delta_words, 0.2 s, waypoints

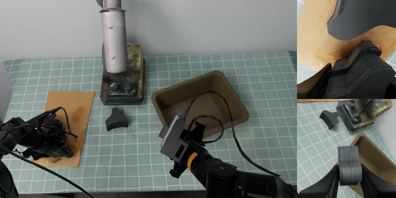R 57 616 189, -30 74 60, 47 -44 77, 32. L -350 804 213, 11 99 4, 88 -11 45, 60. Camera 853, -2 89 45, 100 3 0

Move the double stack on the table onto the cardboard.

R down 3 near 5 tipaway 1 ccw 1 tipright 1 close 3 L right 2 down 14 near 3 tipnear 1 close 7
